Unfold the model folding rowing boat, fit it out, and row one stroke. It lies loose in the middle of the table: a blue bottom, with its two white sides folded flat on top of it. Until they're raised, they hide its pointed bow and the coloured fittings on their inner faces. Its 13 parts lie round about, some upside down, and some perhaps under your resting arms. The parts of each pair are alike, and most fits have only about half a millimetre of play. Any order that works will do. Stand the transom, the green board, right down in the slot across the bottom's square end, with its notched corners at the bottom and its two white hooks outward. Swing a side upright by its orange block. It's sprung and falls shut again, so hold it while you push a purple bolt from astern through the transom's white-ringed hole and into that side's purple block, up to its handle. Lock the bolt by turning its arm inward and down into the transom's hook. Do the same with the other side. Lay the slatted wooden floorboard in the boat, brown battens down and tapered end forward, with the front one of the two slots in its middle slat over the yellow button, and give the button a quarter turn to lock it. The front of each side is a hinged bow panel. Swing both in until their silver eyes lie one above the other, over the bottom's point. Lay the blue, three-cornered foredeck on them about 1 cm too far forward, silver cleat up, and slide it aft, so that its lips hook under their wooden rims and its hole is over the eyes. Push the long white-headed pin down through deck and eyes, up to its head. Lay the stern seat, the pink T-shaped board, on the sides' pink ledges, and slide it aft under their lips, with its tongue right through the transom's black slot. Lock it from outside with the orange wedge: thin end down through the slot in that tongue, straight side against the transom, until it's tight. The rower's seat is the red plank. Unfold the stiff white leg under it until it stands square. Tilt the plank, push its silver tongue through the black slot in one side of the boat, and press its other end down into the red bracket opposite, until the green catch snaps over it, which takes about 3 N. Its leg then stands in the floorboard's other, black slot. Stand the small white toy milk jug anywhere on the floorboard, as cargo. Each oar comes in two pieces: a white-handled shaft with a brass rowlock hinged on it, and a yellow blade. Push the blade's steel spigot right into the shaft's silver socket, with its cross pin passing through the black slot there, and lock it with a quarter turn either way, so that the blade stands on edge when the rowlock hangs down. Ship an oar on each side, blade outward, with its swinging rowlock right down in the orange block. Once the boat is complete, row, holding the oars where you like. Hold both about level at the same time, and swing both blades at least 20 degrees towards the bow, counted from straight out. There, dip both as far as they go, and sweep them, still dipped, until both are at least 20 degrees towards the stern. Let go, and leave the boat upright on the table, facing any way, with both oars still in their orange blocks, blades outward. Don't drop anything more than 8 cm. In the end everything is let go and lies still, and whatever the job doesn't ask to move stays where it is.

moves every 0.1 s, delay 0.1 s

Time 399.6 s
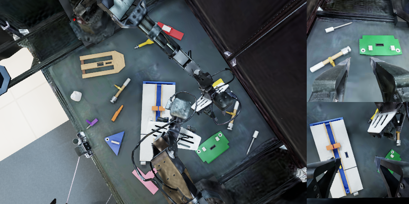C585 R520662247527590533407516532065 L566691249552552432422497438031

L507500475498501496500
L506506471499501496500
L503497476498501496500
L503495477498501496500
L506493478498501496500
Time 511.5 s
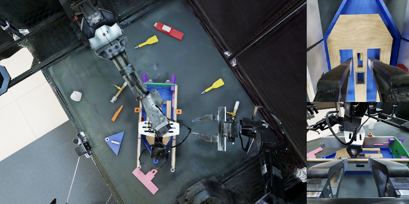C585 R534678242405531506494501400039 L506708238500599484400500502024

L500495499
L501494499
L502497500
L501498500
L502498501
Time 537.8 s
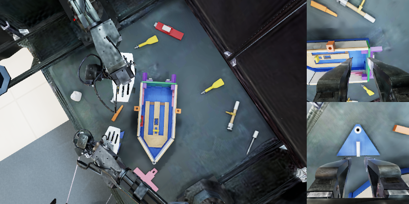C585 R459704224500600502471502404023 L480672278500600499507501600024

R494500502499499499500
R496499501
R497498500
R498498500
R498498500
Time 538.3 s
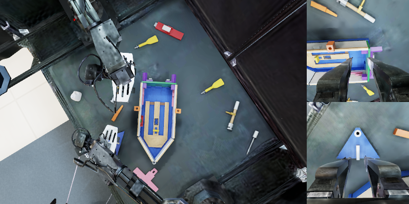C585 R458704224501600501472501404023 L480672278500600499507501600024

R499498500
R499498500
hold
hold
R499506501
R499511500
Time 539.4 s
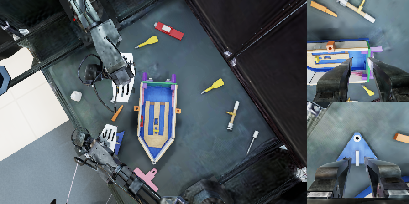C585 R456708225499600502472502404023 L480672278500600499507501600024

R504514498
R505513497
R505513496
R505510497
R504508497
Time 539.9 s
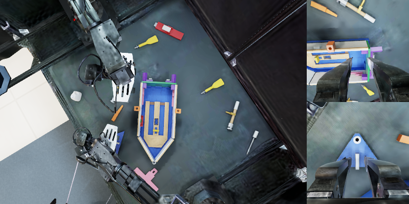C585 R456711225499600502472502404023 L480672278500600499507501600024

R504506497
R504505498
R505505497
R504505498
R503503498
R502502499
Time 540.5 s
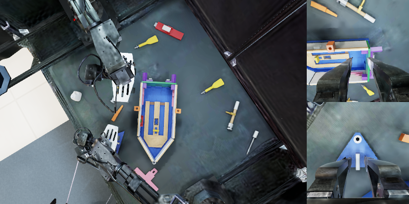C585 R457712225500600501472501404023 L480672278500600499507501600024

R502502499
hold
hold
hold
hold
R500500500500499500477 L505501495498497503500
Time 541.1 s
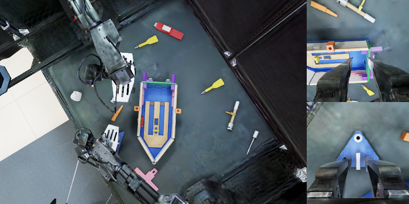C585 R457713224501600501472501404023 L480672278500600499507501600024

R500500500500499500477 L509502490497494506500
R500500500500500500489 L517502481495489511500
R500500500500500500493 L524501476494485514500
R500499501500500500493 L527501474493483515500
R500500500500500500493 L527501473492483516500
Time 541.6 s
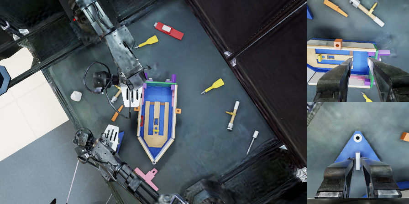C585 R457713224501600501473501404008 L486674270483598491489507599024

L526500472491484516500
L526500472491484516500
R500493500 L525499472492484516500
R500486500 L526497471492484516500
R502475500500497500493 L526497472491484516500
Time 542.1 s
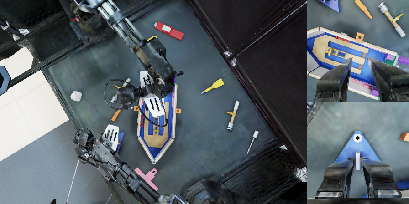C585 R458713224502600500473501404008 L495675259466591477465511593024

R503465501501494501493 L527497472491484515500
R506459501502488503493 L527497473491484515500
R510460499502483503493 L527496473491484515500
R516464498502480502493 L527496472490484516500
R519469497502480501493 L527495473490484516500
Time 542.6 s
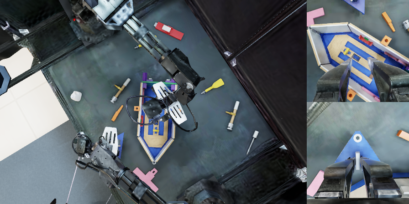C585 R462700221502600500499500400008 L505677247452576456439508579024

R521472498501480501493 L528494473490484515500
R521473498501480501493 L528493473490484515500
R522475498501481501493 L528493473490484514500
R522476497501480501493 L528492474490485514500
R522479497501480500493 L524491479491487511500
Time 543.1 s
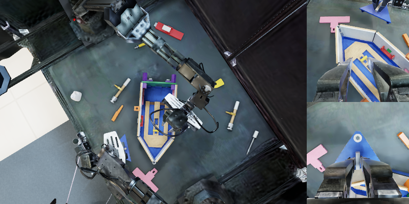C585 R470690219501600501533501406008 L515679236448559438422498563024

R522480497501480500493 L520491484492490508500
R522483497501481500493 L514489491494494504500
R522484497501481500493 L509489495496497501500
R522486497501480500493 L507489499497498499500
R523487497501480500493 L506489500497499499500
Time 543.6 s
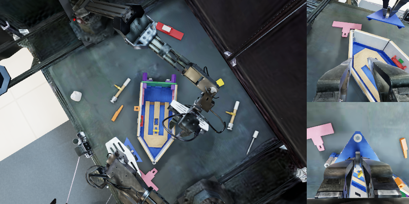C585 R477685216500600502561502421008 L518680233449554433419495558024

R523489497500480500493 L505488500497499499500
R522490497500481500493 L505489500497499499500
R522493496500481499493 L504491500
R522494496500481499493 L503493501
R522496496500480499493 L502494500
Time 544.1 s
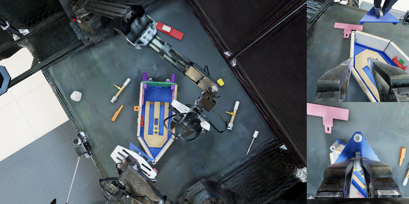C585 R486681214499600502584502446008 L519678233450553432418496557024

R522496496500480500493 L501494500
R523499496500480499493 L500495500
R522500495500481499493 L500497500
R522503495500481499493 L500497500
R522504496500481499493 L500497500
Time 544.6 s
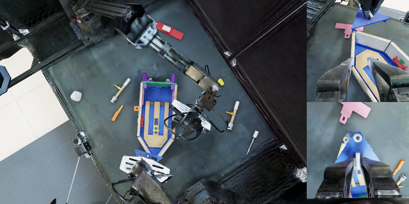C585 R495680210498600502598502481008 L519678232450553431418496557024

R518509498500486499493 L500497500
R512512500500492500493 L500497500
R508513500500495500493
R507511500499497499493
R506510500
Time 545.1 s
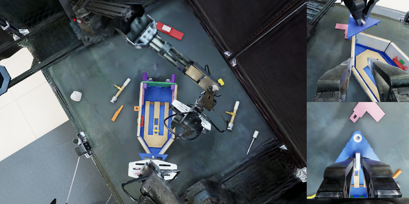C585 R499684210498600502600502495008 L519677232450553431418497557024

R504510501
R504511502
R503512501
R503510501
R503507501
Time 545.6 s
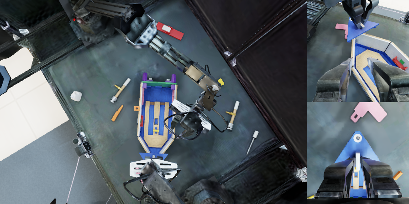C585 R499686210497600503600503496008 L519677232450553431418497557024

R504506501
R503505501
R503505501
R504505501
R503504500
R502502500
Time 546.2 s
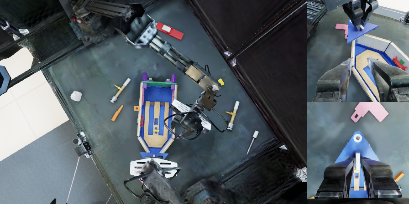C585 R500687210498600502600502495008 L519677232450553431418497557024

R501502499
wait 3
R501502500
R501505500
R501507500
R501509500501501500493
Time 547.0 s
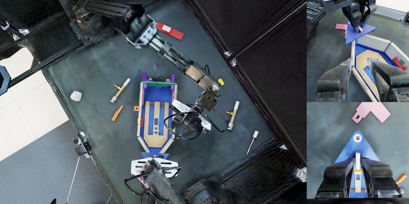C585 R500689210499600501600501494008 L519677232450553431418497557024

R500510501
R500511502
R499509503
R499508505
R499505505
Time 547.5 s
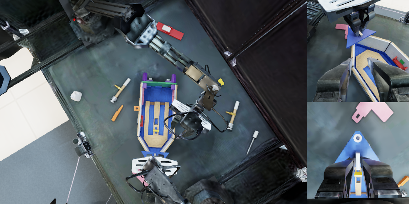C585 R500693211499600501600501494008 L519677232450553431418497557024

R500503504
R501501505
R501501506
R501501508
R500500509
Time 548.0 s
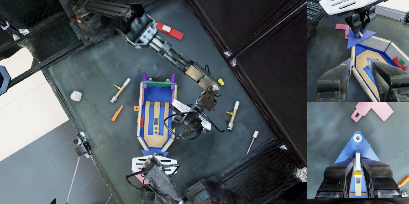C585 R500694211498600501600502494008 L519677232450553431418497557024

R500500510
R501500510
R501500510
R502500511
R501499510
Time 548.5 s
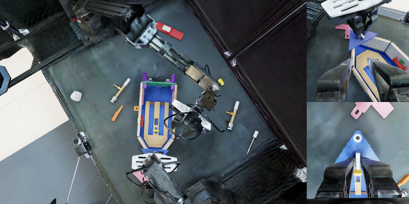C585 R500694213498600501600502494008 L519677232450553431418497557024

R501499510
R501500507
R501500506
R501500506
R501500506
R500500505
R500500505
R500500505
R501500506
R500500505
R501500505
R501500505
R501500505
R501499506
R501500507
R501500508
R501499508
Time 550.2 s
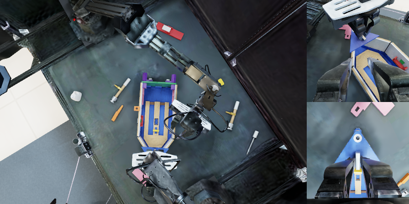C585 R500694215499600501600502494008 L519677232450553431418497557024

R501500507
R501500506
R501499506
R501500506
R501499506
R501500506
R501500506
R501500506
R501500506
R501500506
R501500506
R501500506
R500500504
R500500501
R500500501501500499523
R500499502501500499523
R500499501501500500518
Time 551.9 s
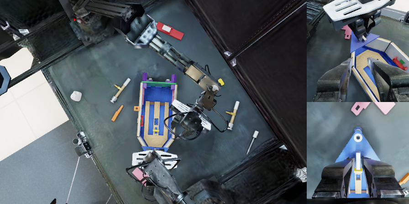C585 R501694215499600501600501494028 L519677232450553431418497557024

hold
hold
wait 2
R499487500
R499475500
R498470501
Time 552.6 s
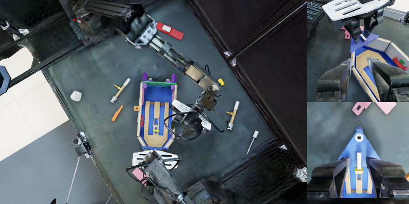C585 R501691215500600500600500493030 L519677232450553431418497557024

R497473502
R497483502501520501500
R497489503501540502500
R496493502501551503500
R496494503501552503500
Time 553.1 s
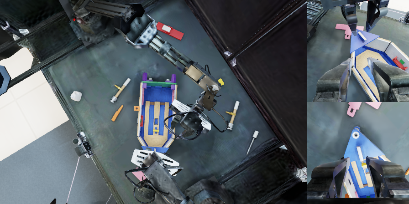C585 R501686215501600501589500454030 L519677232450553431418497557024

R496494503501553503500
R496494503501554503500
R496495503501554503500
R496495503501554503500
R496495504501554503500
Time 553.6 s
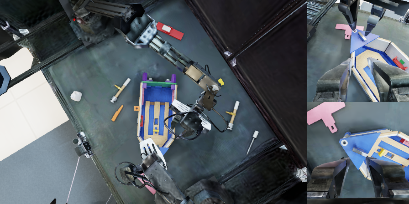C585 R501686215502600501521501402030 L519677232450553431418497557024

R497495504501554502500
R497495504501554502500
R497495504501554503500
R507494497501534502500
R519492491502515502500
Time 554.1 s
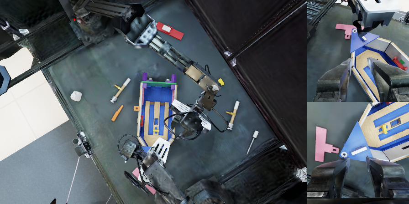C585 R502685215503600500444502417030 L519677232450553431418497557024

R529491484501505501500
R534490482501504501500
R536490481500504501500
R525492488
R525491490500503500500
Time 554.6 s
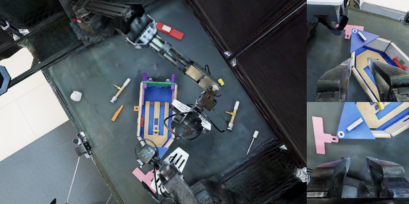C585 R515682207502600500438502421030 L519677232450553431418497557024

R529490489500504500500
R536487487500505500500
R526491491500504500500
R526491493499505500500
R530489493499506500500
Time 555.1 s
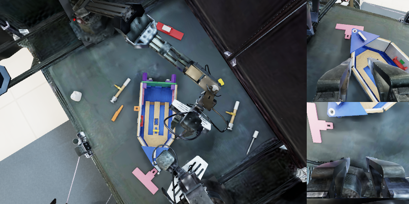C585 R528677202502600500432501426030 L519677232450553431418497557024

R538487493499509500500
R526490495499506500500
R526491497499507500500
R531490498499508500500
R539488499498512499500
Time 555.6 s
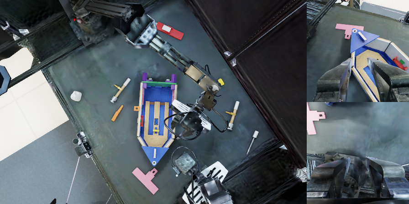C585 R541672200502600498425501434030 L519677232450553431418497557024

R528491500499509499500
R527491503499509500500
R531489507500510500500
R539488509499514500500
R527492508500509500500
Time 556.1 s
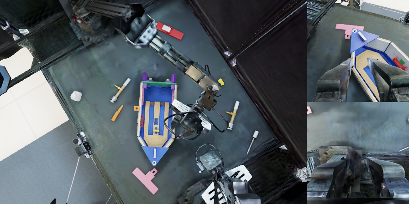C585 R555669200502600495414499449030 L519677232450553431418497557024

R527495510499510500500
R531496513499511499500
R536497513499514499500
R538500515499515499500
R538503518499515500500
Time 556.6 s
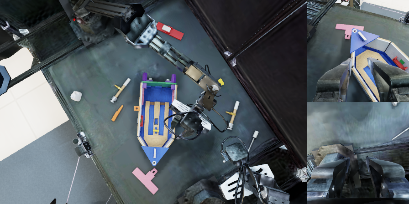C585 R568669203501600492406498466030 L519677232450553431418497557024

R535504518500513500500
R534508519500514499500
R535511521499514499500
R532511520499514499500
R532514521499514499500
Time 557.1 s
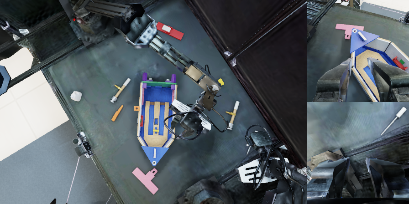C585 R582674209499599489401498488030 L519677232450553431418497557024

R532517522500515499500
R531518522500515499500
R531520523500514499500
R530523523500514499500
R530524524500514499500
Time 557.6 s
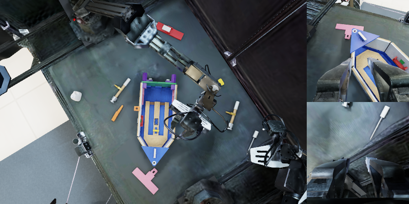C585 R594683217497599486401498511030 L519677232450553431418497557024

R522515517501509499500
R521516517501509499500
R522520520500511499500
R526525523500513499500
R519517517501509498500
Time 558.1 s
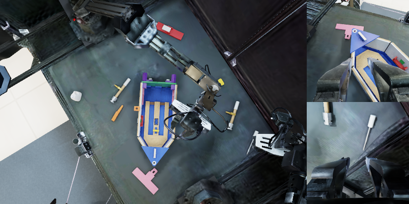C585 R603695225494599484404499529030 L519677232450553431418497557024

R518517516501508498500
R518517517501508498500
R518518517501508499500
R517514515502507499500
R515511513502506499500
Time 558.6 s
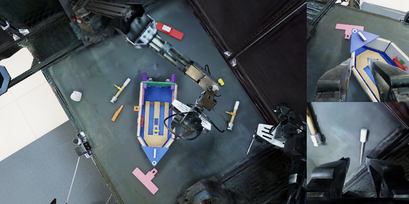C585 R608703229493598483408500539030 L519677232450553431418497557024

R512506510502504499500
R510504509501503498500
R509503509501503498500
R509503508501503498500
R509503509
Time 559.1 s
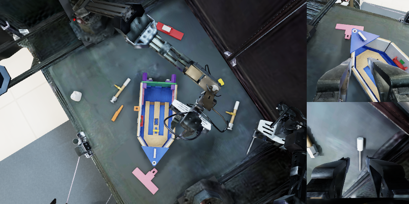C585 R610707231492598483410500544030 L519677232450553431418497557024

R509502509502502499500
R509502508502502499500
R509501507502502498500
R507499506502502498500
R506497505
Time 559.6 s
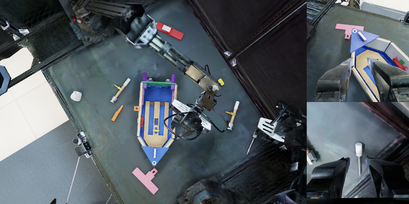C585 R612709232492598483411501546030 L519677232450553431418497557024

R505496505
R506496505
R506496504
R505496504
R504497503
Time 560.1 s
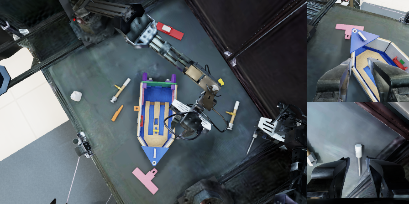C585 R612709233493598484411501546030 L519677232450553431418497557024

R503497502
R502498501
R501499501
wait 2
R500506499500497500500
R500512499500494500500
